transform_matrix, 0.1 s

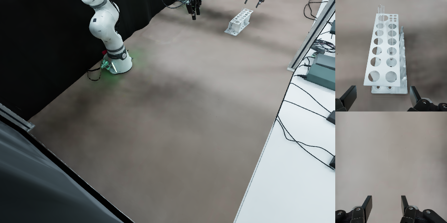R 369 -158 275, 24 1 -97, 4 -100 0, 52. L 544 411 120, -9 -64 -76, -99 12 2, 88. Camera 859 -1134 859, -36 44 -83, 83 55 -7
right matrix: 0.970 0.039 0.239 0.369 0.037 -0.999 0.013 -0.158 0.239 -0.004 -0.971 0.275; gripper: 0.052
left matrix: -0.073 -0.993 -0.093 0.544 -0.762 0.116 -0.638 0.411 0.644 0.025 -0.765 0.120; gripper: 0.088

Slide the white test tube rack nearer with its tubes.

right matrix: 0.968 0.036 0.249 0.370 0.034 -0.999 0.010 -0.158 0.249 -0.001 -0.968 0.274
left matrix: -0.095 -0.991 -0.095 0.549 -0.737 0.134 -0.663 0.407 0.669 0.007 -0.743 0.122
